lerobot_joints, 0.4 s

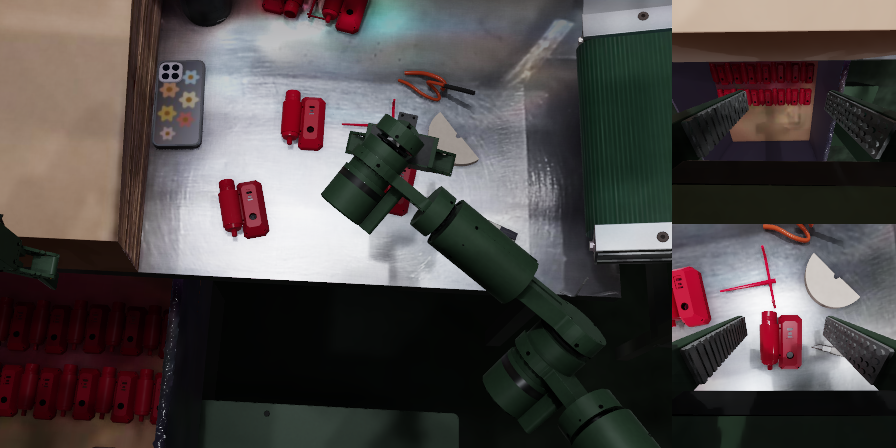R joints 153 -117 41 48 16 -98 -116, 560 -101 57, 34 -7 -94, -19 -98 0, 85. L joints -115 -75 111 -134 -44 147 -52, 325 426 103, -2 -2 -100, -1 -100 2, 85. Camera 68 -27 1157, 33 2 -95, 5 -100 0
{"right_j1.pos": 153.2, "right_j2.pos": -116.9, "right_j3.pos": 40.5, "right_j4.pos": 48.0, "right_j5.pos": 15.8, "right_j6.pos": -97.6, "right_j7.pos": -116.2, "right_grip.pos": 100, "left_j1.pos": -114.7, "left_j2.pos": -75.2, "left_j3.pos": 110.5, "left_j4.pos": -134.4, "left_j5.pos": -44.4, "left_j6.pos": 146.5, "left_j7.pos": -51.9, "left_grip.pos": 100}

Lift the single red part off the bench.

{"right_j1.pos": 153.5, "right_j2.pos": -117.3, "right_j3.pos": 40.3, "right_j4.pos": 46.3, "right_j5.pos": 15.8, "right_j6.pos": -96.4, "right_j7.pos": -116.4, "right_grip.pos": 100, "left_j1.pos": -114.7, "left_j2.pos": -75.2, "left_j3.pos": 110.5, "left_j4.pos": -134.4, "left_j5.pos": -44.4, "left_j6.pos": 146.5, "left_j7.pos": -51.9, "left_grip.pos": 100}
